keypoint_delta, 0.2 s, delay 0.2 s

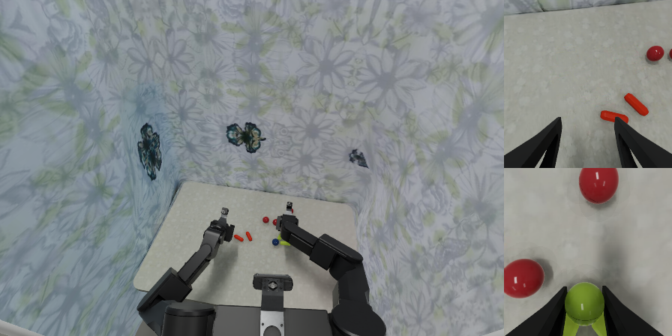R 179 1139 657, 7 93 37, 98 -1 -18, 33. L -111 1042 601, 21 71 67, 95 0 -31, 51. Camera 1162, 0 73 68, 100 -1 0

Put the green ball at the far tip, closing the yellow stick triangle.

R501505495505500498495500500 L500500500496500501504500499
